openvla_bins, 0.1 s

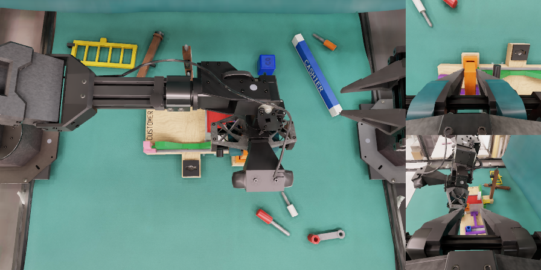R 231 -53 433, -94 0 35, 8 -97 21, 26. L 91 36 574, 1 46 89, -100 2 0, 18. Camera 673, 0 -22 -98

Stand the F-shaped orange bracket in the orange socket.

128 128 128 128 128 128 107 128 128 128 128 128 128 0
